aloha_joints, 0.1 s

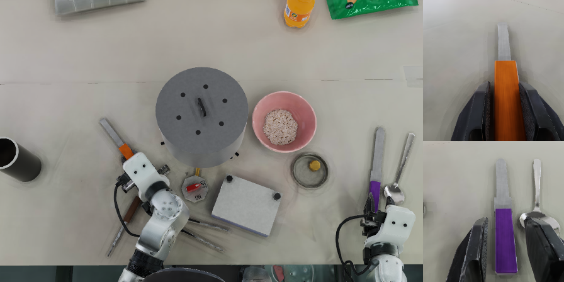R joints 16 -54 -1 -2 61 -3 -1, 271 -334 42, 92 -9 -38, -9 -100 0, 30. L joints -14 -1 -14 1 -17 12 66, 317 180 10, 66 65 -38, 70 -71 1, 20. Camera 93 -16 923, 29 3 -96, 10 -99 0
[-0.249, -0.019, -0.237, 0.025, -0.297, 0.203, 1.161, 0.25, 0.287, -0.949, -0.013, -0.040, 1.060, -0.056, -0.010, 0.38]

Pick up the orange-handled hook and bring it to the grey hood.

[-0.256, -0.020, -0.234, 0.025, -0.299, 0.210, 1.162, 0.00, 0.287, -0.949, -0.013, -0.040, 1.060, -0.056, -0.010, 0.37]
